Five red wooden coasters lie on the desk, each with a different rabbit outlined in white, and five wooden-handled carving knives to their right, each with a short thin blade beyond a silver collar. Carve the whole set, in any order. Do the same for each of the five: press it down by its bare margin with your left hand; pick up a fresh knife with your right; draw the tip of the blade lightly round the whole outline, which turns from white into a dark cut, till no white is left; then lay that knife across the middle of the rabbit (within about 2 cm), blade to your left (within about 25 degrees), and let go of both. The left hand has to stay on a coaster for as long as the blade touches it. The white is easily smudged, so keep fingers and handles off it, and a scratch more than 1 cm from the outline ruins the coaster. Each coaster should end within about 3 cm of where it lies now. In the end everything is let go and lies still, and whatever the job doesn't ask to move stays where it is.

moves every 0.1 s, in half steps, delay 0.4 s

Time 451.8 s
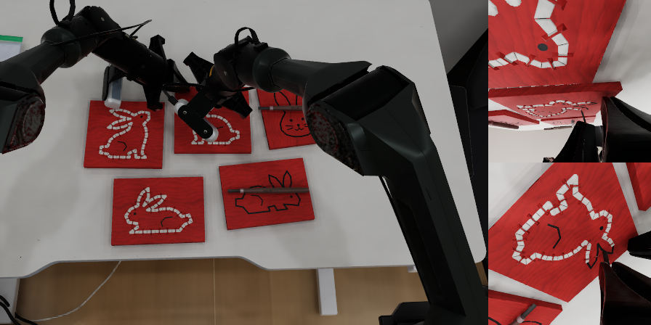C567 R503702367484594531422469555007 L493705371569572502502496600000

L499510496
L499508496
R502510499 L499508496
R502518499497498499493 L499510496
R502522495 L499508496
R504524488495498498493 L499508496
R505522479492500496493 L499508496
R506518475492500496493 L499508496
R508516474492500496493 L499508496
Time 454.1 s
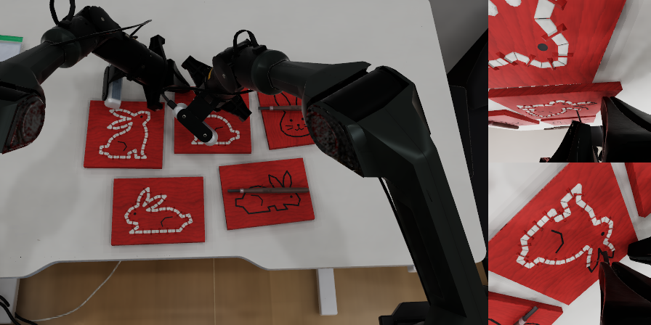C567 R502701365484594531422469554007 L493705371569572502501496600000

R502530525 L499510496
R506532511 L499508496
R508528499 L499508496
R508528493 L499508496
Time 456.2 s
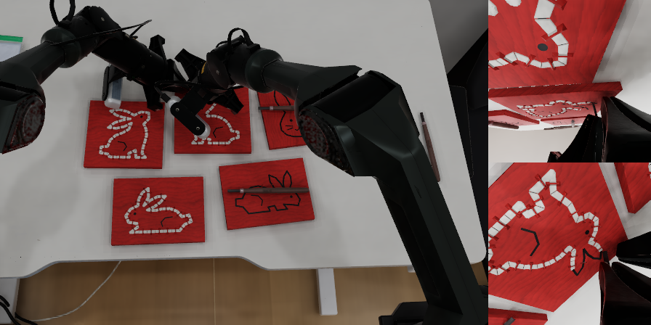C567 R499703370481592533422465552007 L493705371569572502501496600000

R515518463489498493493 L499510496
R515518463489498493493 L499510496
R513518466491498493493 L499508496
R513518470492500494493 L499510496
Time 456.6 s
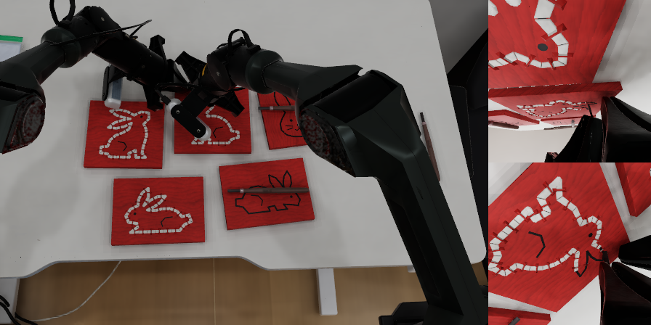C567 R499703369482593532422466552007 L493705371569572502501496600000

R512516474492500494493 L499508496
R509516478492500496493 L499508496
R506498481495500498493 L499510496
R504482486497498497493 L499508496
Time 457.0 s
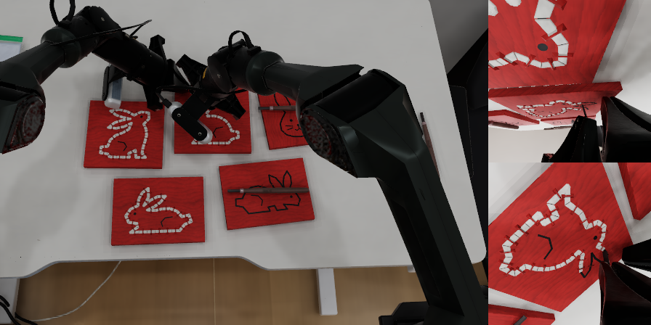C567 R500703367482593531421468552007 L493705371569572502501496600000

R504486486 L499508496
R502494489 L499508496
R504502488 L499510496
R506506487 L499508496
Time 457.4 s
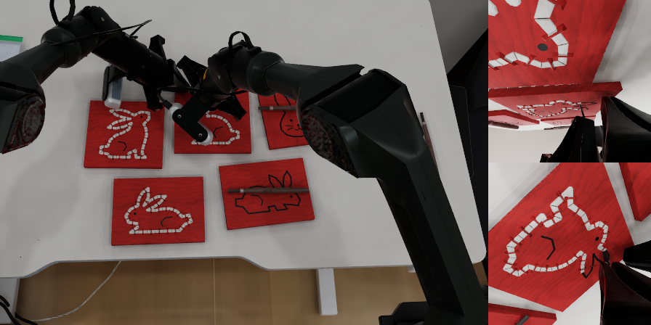C567 R500703366483594531421468552007 L493705371569572502501496600000

R506506487 L499508496
R506506487 L499508496
R506504487 L499510496
R506506487 L499510496
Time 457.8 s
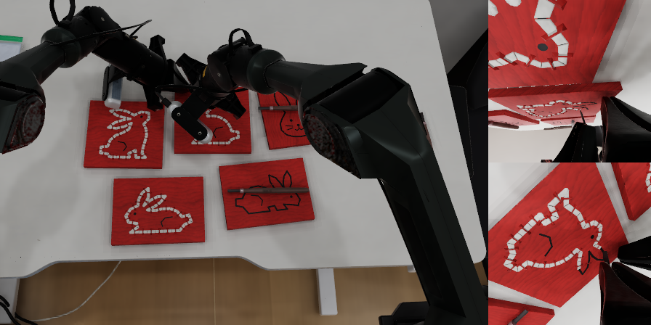C567 R500701366482593531421468552007 L493705371569572502501496600000

R505504490 L499508496
R502500493 L499508496
L499508496
L499508496
L499510496
L499510496
L499508496
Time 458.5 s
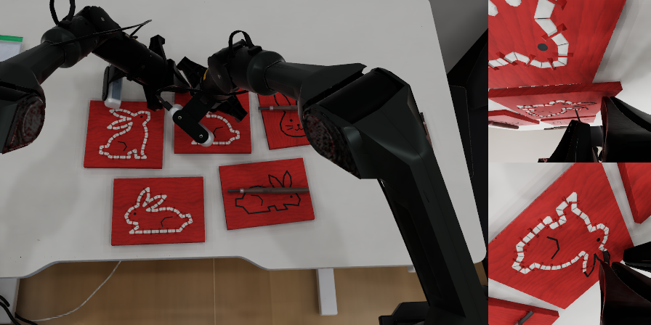C567 R500702365483594529421470553007 L493705371569572502501496600000

L499508496
R499510498 L499510496
R499518498498502501493 L499508496
R498520494 L499508496
R497524492497500499493 L499510496
R492520488 L499508496
R488516483497498499493 L499508496
R485512486 L499508496
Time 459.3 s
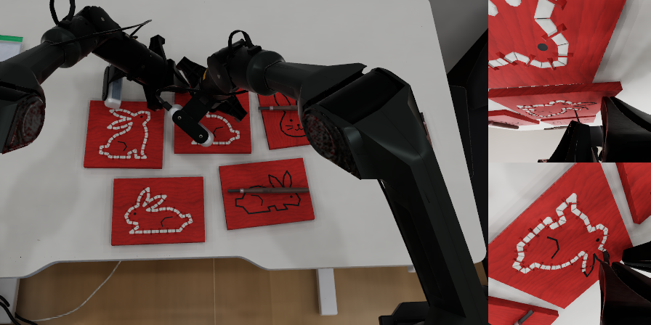C567 R500702364483594529420470552007 L493705371569572502501496600000

R486512490498498501493 L499508496
R488512491 L499510496
R490512491498498501493 L499508496
R492514488 L499508496
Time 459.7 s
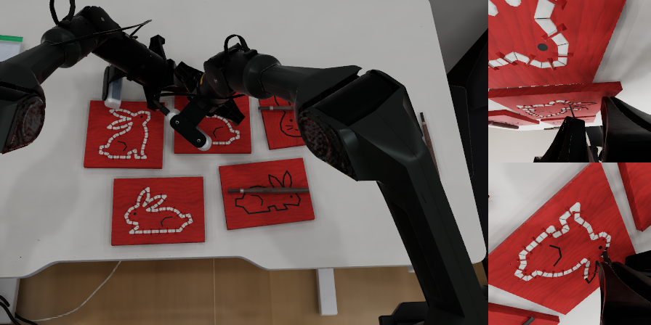C567 R499703363484594528419471551007 L493705371569572502501496600000

R491514486497498499493 L499510496
R492514484 L499510496
R491514482497498499493 L499508496
R497514486 L499508496
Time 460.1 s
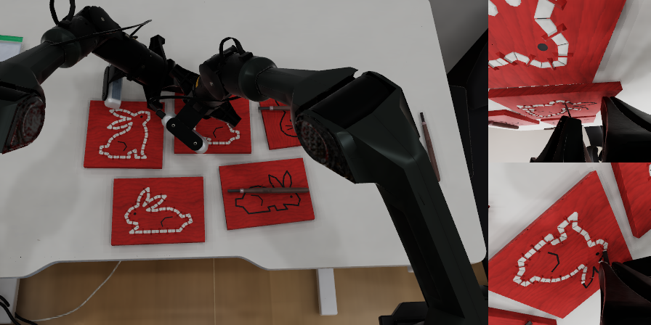C567 R497703361483594528419471550007 L493705371569572502501496600000

R500514489 L499508496
R501514491 L499508496
R500512494 L499510496
R500498500501500502493 L499508496
